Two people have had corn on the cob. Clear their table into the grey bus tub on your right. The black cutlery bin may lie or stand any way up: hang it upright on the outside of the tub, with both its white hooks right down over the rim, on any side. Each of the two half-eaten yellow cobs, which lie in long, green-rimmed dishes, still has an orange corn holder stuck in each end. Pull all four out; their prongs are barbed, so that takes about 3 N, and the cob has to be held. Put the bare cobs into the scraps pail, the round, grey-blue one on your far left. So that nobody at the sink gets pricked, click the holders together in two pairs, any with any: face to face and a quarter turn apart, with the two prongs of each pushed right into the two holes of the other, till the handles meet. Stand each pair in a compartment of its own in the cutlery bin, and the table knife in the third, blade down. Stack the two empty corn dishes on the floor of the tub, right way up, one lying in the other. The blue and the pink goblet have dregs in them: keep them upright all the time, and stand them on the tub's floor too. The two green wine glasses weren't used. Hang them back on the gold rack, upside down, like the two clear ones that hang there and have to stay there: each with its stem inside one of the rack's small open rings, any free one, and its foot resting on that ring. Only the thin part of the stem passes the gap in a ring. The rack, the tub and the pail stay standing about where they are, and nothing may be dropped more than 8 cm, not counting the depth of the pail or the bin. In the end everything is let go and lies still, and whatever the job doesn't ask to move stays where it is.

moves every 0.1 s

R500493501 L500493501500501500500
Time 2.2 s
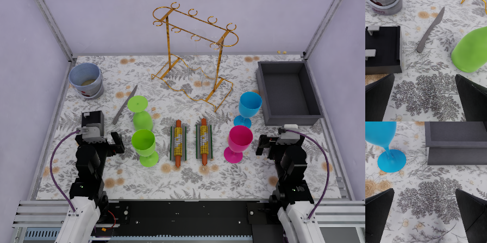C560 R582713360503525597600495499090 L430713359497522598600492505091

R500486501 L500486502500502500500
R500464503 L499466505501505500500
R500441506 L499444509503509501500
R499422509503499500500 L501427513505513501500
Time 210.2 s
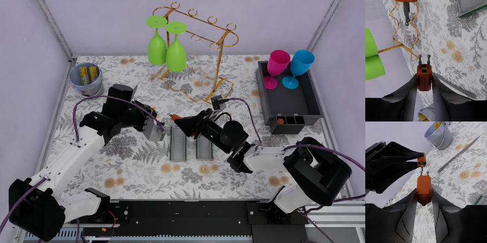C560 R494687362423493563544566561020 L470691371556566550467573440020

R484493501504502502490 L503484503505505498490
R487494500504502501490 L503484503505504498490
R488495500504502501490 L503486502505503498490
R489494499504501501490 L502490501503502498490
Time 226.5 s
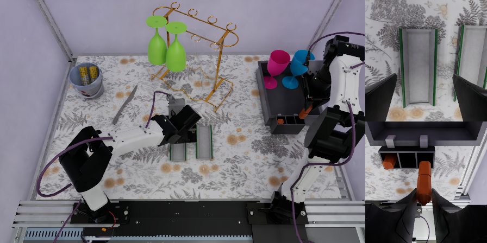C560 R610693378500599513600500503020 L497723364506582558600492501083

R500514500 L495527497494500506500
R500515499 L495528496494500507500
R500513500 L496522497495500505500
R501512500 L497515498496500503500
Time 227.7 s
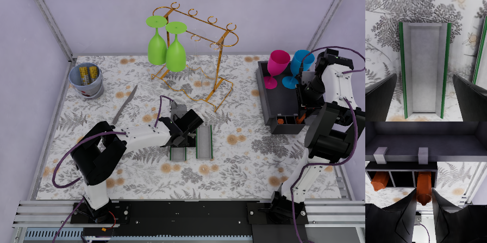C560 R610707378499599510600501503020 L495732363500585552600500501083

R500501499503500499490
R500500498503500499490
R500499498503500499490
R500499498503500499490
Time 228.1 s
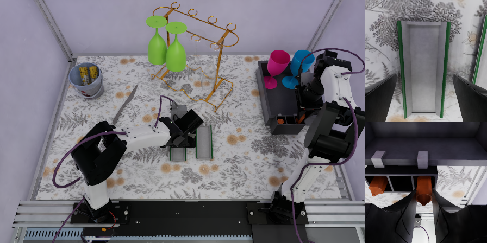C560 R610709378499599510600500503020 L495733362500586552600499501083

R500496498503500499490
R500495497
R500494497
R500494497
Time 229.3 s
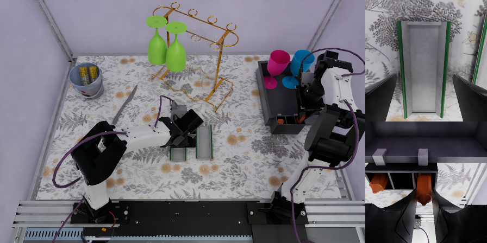C560 R610708378500599513600499503020 L495733362500586551600499501083

hold
hold
R500501500500500500516 L500499500500500501468
R500501500500500500516 L500499500500500501468
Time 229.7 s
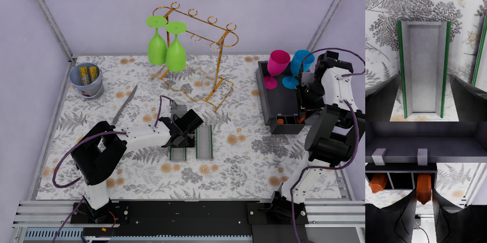C560 R610708378500599513600499503020 L495733362500586551600499501074

R500501500500500500515 L500499500500500500477
L501499500500500500488
L501499500500500500488
L500499500500500500488
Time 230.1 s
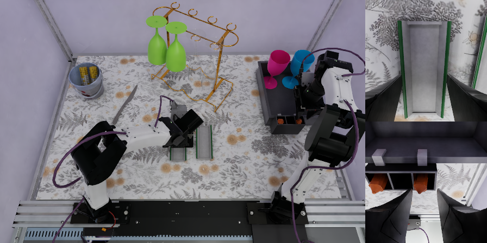C560 R610708378500599513600499503035 L495733362500586551600500501064

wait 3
R500498500
R500496500
R500487500 L501496500
R500479500 L501492500
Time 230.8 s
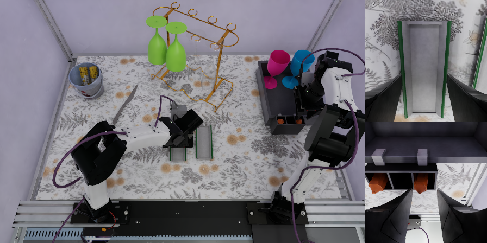C560 R610708378500599513600499503035 L495733362500586551600500501064

R500464501 L502480500
R500454501 L503468501
R499458498 L514460503
R497469494496500502500 L524456503502501498490
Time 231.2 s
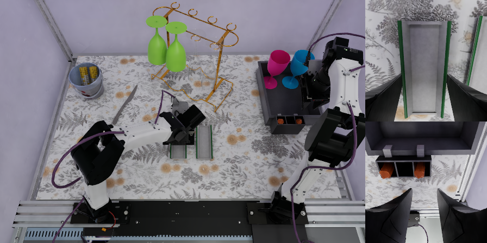C560 R611693381502598520600497503035 L496726363498587550600501501064

R496488490493500503500 L535466502502501498490
R497500491492500503500 L542482499
R498505493493500503500 L542500496499501502490
R499505497495500502500 L538511496499500503490
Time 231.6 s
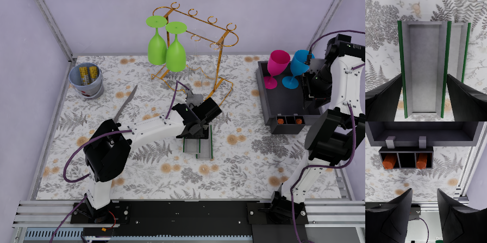C560 R611691378501599516600498503035 L510720364502586550600500496064

R500503499497500502500 L533509499
R500503500 L529504501
R500502501 L520500502502497499490
L513503501503497499490
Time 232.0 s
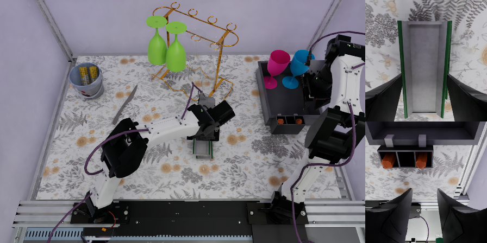C560 R611692378500599514600499503035 L518723364501587549600502495064

L507507501503497499490
L506511501503498499490
L507511501503498499490
L507512501503498498490
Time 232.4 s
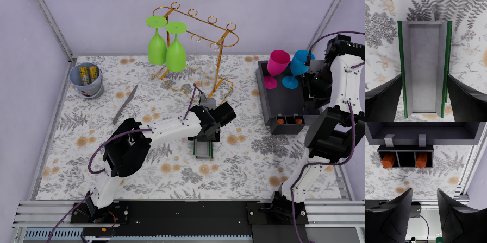C560 R611692378500599513600499503035 L519725364500587549600503496064

L507512501503498497490
L506512501504498497490
L505512501504498497490
L505511500503498497490
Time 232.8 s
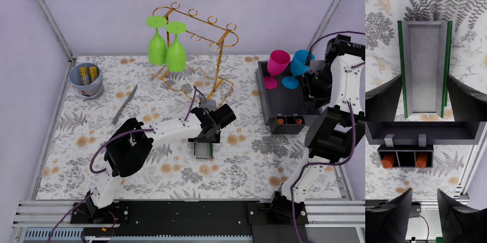C560 R611692378500599513600500503035 L519727364500587549600502496064

L506509501503498497490
L506507501503498497490
L504507500503498498490
L503507500503498498490
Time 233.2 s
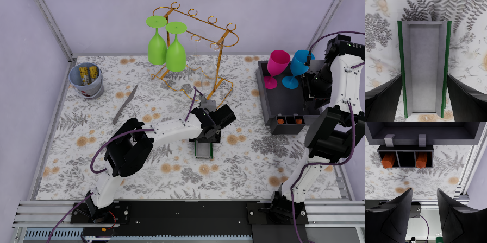C560 R611692378500599513600500503035 L520728365501587550600501496064

L503506499503498498490
L503506499503498498490
L503503500502499498490
L503500501
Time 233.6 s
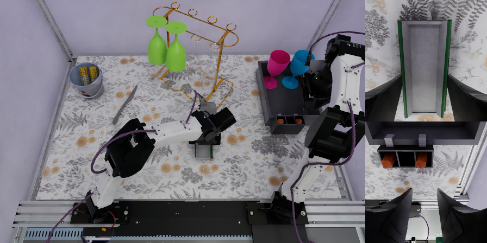C560 R611692378500599513600500503035 L520730364501586551600501497064

L502498502
L500499502
hold
hold
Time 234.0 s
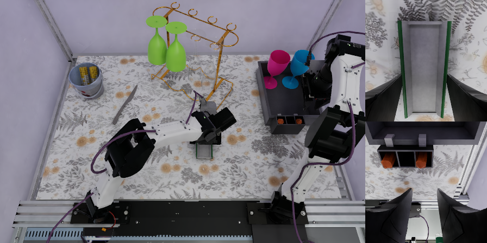C560 R611692378500599513600500503035 L521730365502586552600499497064

hold
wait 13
L500499499500500501524
L500499499500500501524
L500499499500500500520
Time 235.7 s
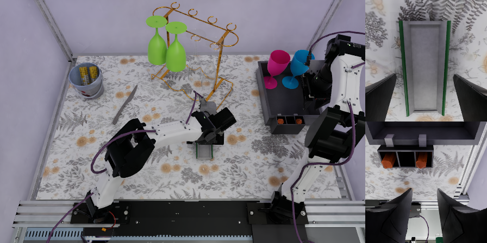C560 R611692378500599513600500503035 L521730365502586552600500497086

hold
hold
hold
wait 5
R492502497501500500540 L500496500
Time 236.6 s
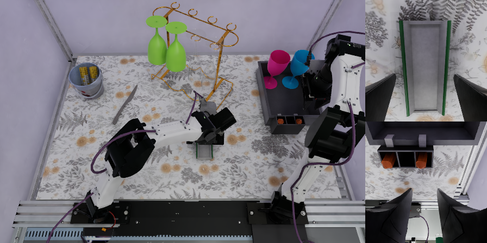C560 R611692378500599513600500503035 L521730365502586552600500497086

R485504495503500500540 L500494500
R471508491506501501540 L500489500
R460509487509501501517 L501485501
R452510489512502502512 L502480502
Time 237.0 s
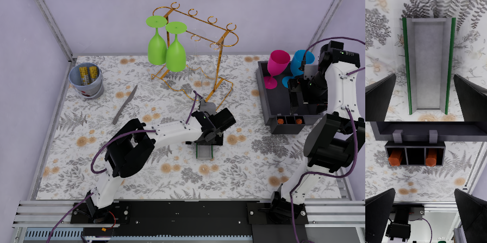C560 R604694374500599517600500504088 L520730364500586550600502497086

R451510493514503502500 L504473503
R453512497514504502500 L505468503
R454515499513505502500 L505465502
R464514501510505502500 L504470502
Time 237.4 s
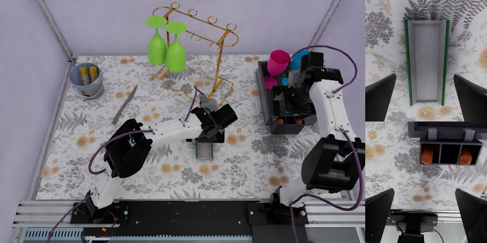C560 R589697370498596529600501505090 L520724364501586551600501497086

R465514501510505502500 L499471502
R465514501511506502500 L494473502
R458516498512505502500 L491471503500501499500
R466513499510505501500 L493472504
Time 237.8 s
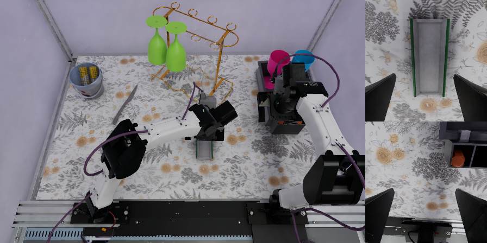C560 R577700367494592538600504506090 L519719364500586551600502497086

R468511502511506501500 L484475508500502499500
R468513504511508501500 L475480510499503499500
R462518501512507501500 L467484511498505500500
R468514501510507500500 L470490507498505500500
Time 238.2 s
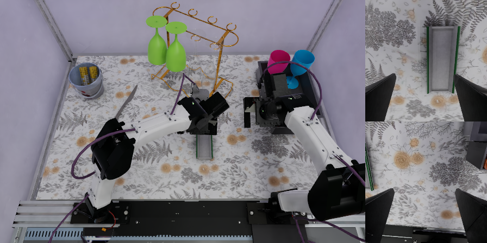C560 R567703366493589545600505507090 L512713366500586551600502497086

R469512504511508501500 L471494508497506500500
R469511507513509501500 L471497508497507499500
R463516505514508501500 L467499511497508499500
R470514504511507500500 L473498511498507498500
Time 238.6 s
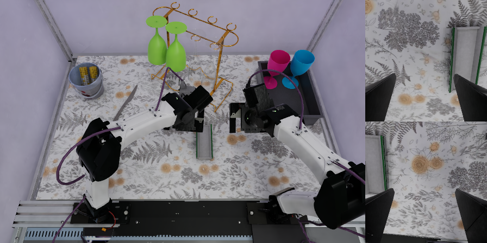C560 R553707364491584553600506507090 L498712368499588548600505494086

R471511508512509501500 L475495513498507497500
R470510511514510501500 L476496514498509497500
R464516509514509501500 L470499515497509498500
R470518507511508500500 L475499513498508498500
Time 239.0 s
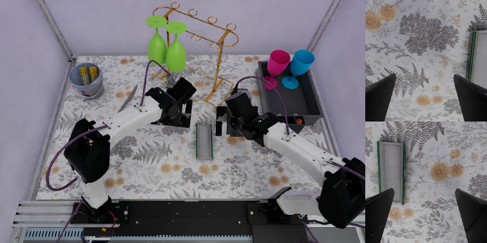C560 R541709365489577562599508507090 L487711372500589545599505491086

R471518510511509500500 L476499514499508497500
R471517512513510500500 L477499515499510497500
R464518512514509501500 L472500518498510497500
R471517509512508500500 L477499517499508497500
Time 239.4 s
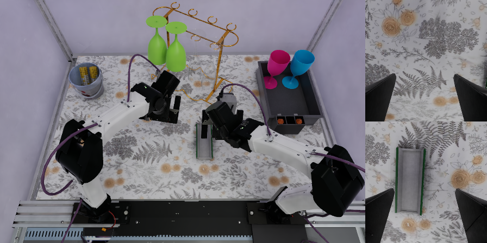C560 R529712366490572569599508507090 L477710376501590543599505487086

R476518511512508501500 L476501518499509497460
R478519512512509501500 L476502518498510498460
R474522511513508501500 L471502522498511498466
R482520508510507500500 L478501519499509498492
